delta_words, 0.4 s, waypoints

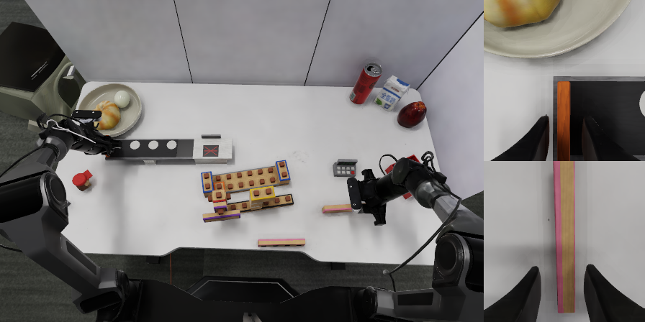R 312 799 234, -17 98 -1, -6 0 100, 29. L -414 796 413, 1 94 33, 100 -1 0, 22. Camera 859, -1 91 42, 100 1 0

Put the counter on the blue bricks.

R right 0 tipaway 0 open 1 L right 10 up 42 near 9 tipaway 1 open 8
